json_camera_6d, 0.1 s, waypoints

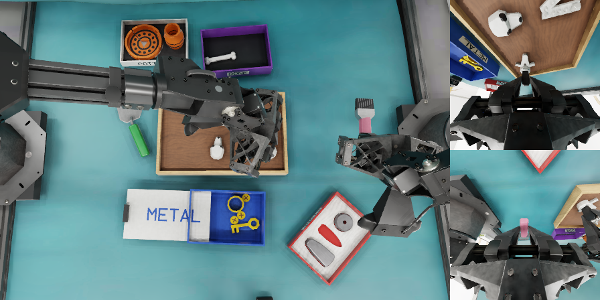R 263 -13 586, 3 -23 97, -100 -6 2, 18. L 88 -6 617, 40 32 86, 33 -93 19, 19. Camera 673, 0 -20 -98
{"right": {"position": [0.263, -0.013, 0.586], "rotation": [-0.059, 0.971, 0.231, -0.998, -0.065, 0.018], "gripper": 0.018}, "left": {"position": [0.088, -0.006, 0.617], "rotation": [-0.856, -0.204, 0.474, 0.326, -0.926, 0.190], "gripper": 0.019}}

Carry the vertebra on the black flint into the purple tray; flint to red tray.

{"right": {"position": [0.263, -0.013, 0.586], "rotation": [-0.065, 0.971, 0.230, -0.997, -0.071, 0.017], "gripper": 0.000}, "left": {"position": [0.085, -0.019, 0.601], "rotation": [-0.856, -0.212, 0.471, 0.333, -0.923, 0.191], "gripper": 0.000}}
